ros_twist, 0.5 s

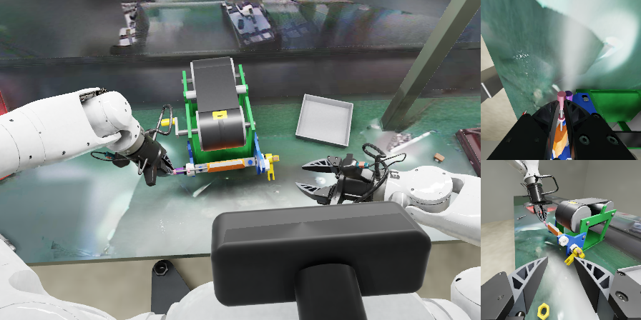R 360 -127 170, 42 81 -41, 89 -46 0, 46. L 428 205 113, 2 -35 -94, 99 10 -1, 12. Camera 11 48 872, 50 -3 -87, -5 -100 0

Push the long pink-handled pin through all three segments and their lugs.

right_twist: {linear: {x: 0.000, y: 0.000, z: 0.000}, angular: {x: 0.00, y: 0.00, z: 0.00}}
right_gripper: {position: 0.047}
left_twist: {linear: {x: 0.002, y: -0.018, z: 0.000}, angular: {x: 0.00, y: 0.00, z: 0.00}}
left_gripper: {position: 0.000}
